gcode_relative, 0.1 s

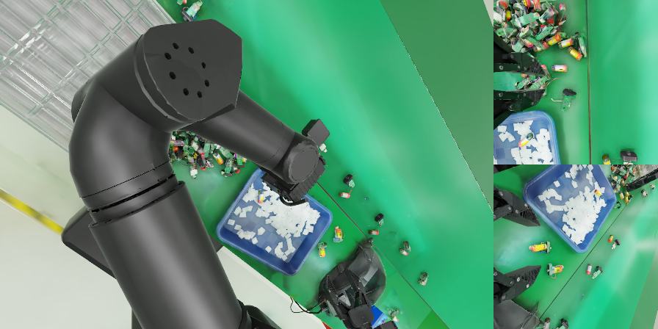R 230 -292 95, 37 53 -76, 82 -57 0, 74. L 253 214 75, 0 0 -100, 7 -100 0, 27. Camera 127 495 758, 13 -40 -91, 73 -58 36

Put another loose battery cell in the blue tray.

T1 G91 G1 X0.0 Y0.0 Z0.0 A0.0 B0.0 C0.0 S74.8
T2 G91 G1 X1.4 Y4.0 Z-0.1 A0.2 B-0.1 C0.3 S26.9
